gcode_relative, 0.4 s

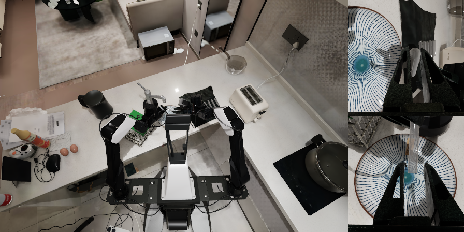R 425 5 111, 27 85 -45, 95 -31 -1, 20. L 445 68 121, 74 -51 -45, 15 -52 84, 10. Camera -96 26 1042, 46 -1 -89, -2 -100 0

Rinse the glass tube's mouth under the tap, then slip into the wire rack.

T1 G91 G1 X9.1 Y-53.9 Z4.5 A-5.2 B3.7 C-11.0 S22.4
T2 G91 G1 X-17.1 Y38.3 Z14.3 A-2.7 B10.2 C4.5 S0.0
